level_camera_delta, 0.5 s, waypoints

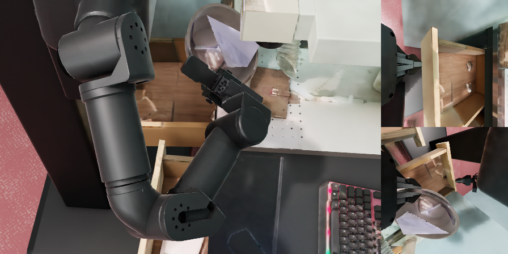R 47 954 765, -28 63 72, 56 -51 66, 10. L -246 1160 1025, 64 77 -5, -8 0 -100, 0. Camera 1047, 0 84 55, 100 0 0

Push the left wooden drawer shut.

R489463495480515544490 L500500500500500500500
